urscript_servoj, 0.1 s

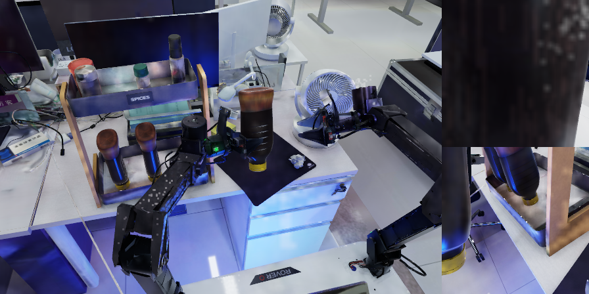R joints -3 74 69 -34 -67 -19, 312 -153 300, 33 90 -27, 86 -41 -30, 88. L joints -27 83 63 13 55 -17, 299 -3 307, 14 -99 -7, -90 -16 40, 56. Camera -286 236 867, 71 -17 -69, -24 -97 0
servoj([-0.0479, 1.2937, 1.2120, -0.5902, -1.1702, -0.3284]) # right
rq_move(0) # right
servoj([-0.4718, 1.4467, 1.0974, 0.2330, 0.9519, -0.2913]) # left
rq_move(92) # left

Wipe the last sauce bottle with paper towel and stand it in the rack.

servoj([-0.0818, 1.2926, 1.1518, -0.6291, -1.0287, -0.3751]) # right
rq_move(1) # right
servoj([-0.4724, 1.3654, 1.0227, 0.2934, 0.8776, -0.3129]) # left
rq_move(209) # left
